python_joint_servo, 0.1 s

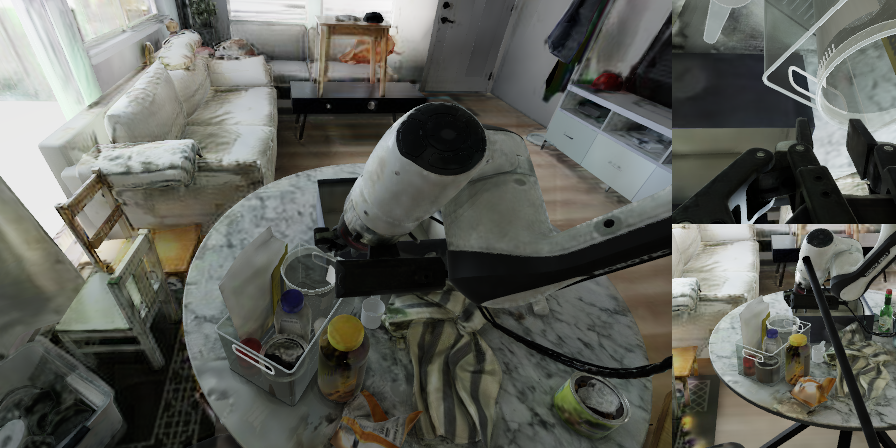R joints 6 17 8 -118 -53 153 88, 668 129 191, 48 -21 -85, 50 87 7, 30. Camera 370 431 585, 58 -53 -62, -65 -76 5
arm.servo_j([0.099, 0.291, 0.134, -2.059, -0.932, 2.679, 1.532])
arm.gripper.move(0.030)

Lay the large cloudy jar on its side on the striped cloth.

arm.servo_j([0.100, 0.313, 0.127, -2.048, -0.948, 2.690, 1.543])
arm.gripper.move(0.029)
